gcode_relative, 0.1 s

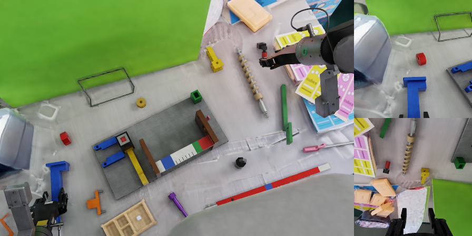R 422 -284 245, 50 8 -86, -16 99 0, 38. L 314 347 49, 70 -12 -70, -17 -99 0, 37. Camera 117 64 928, 32 -11 -94, -32 -95 0

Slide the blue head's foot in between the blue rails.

T1 G91 G1 X0.0 Y0.0 Z0.0 A0.0 B0.0 C0.0 S38.2
T2 G91 G1 X3.2 Y-0.7 Z-3.1 A0.0 B0.0 C0.0 S38.0
